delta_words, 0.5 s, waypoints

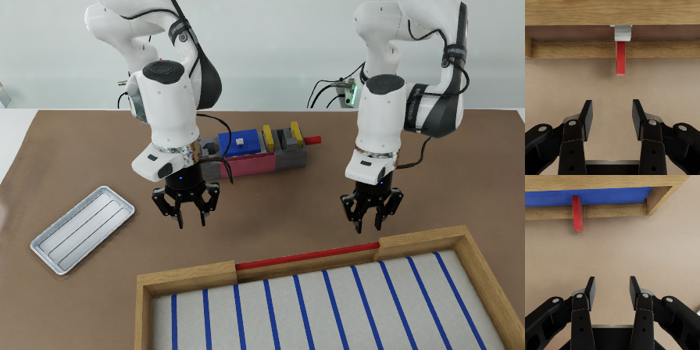R -154 708 408, 3 95 -30, -99 -1 -12, 46. L 249 756 424, 6 93 -36, -99 0 -16, 45. Camera 860, 0 80 60, 100 0 0

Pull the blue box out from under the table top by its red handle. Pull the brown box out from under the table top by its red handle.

R right 74 down 52 near 48 tipnear 6 ccw 2 tipright 1 close 1 L left 8 down 4 near 12 tipnear 2 ccw 1 close 1
